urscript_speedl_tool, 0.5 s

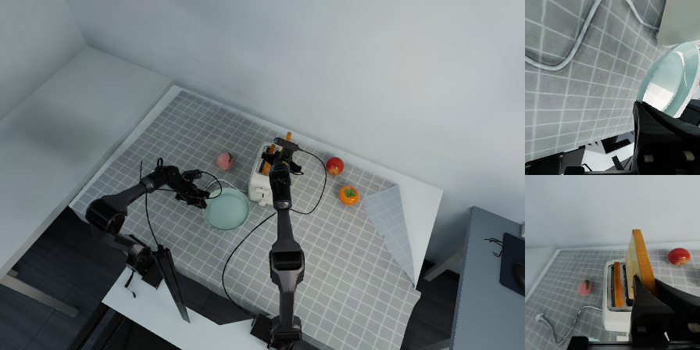R 76 1094 769, 8 59 81, 93 24 -26, 13. L -223 1243 639, 44 90 -9, 88 -44 -17, 4. Camera 1367, 0 85 53, 100 0 0

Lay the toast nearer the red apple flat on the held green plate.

speedl(in_tool([0.008, -0.002, -0.002, 0.00, 0.00, 0.00]), a=5) # right
rq_move(227) # right
speedl(in_tool([0.000, 0.000, 0.000, 0.00, 0.00, 0.00]), a=5) # left
rq_move(255) # left
